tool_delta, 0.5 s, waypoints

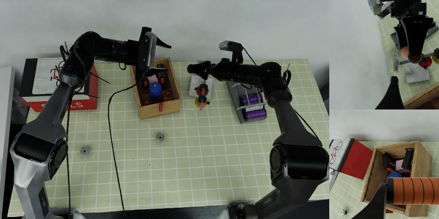R 149 678 459, -70 55 46, 71 59 38, 84. L 23 589 433, 84 49 23, -13 60 -79, 59. Camera 909, 4 91 42, 100 -4 0

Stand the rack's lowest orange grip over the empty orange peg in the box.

R520452512518506502486 L500500500500500500501
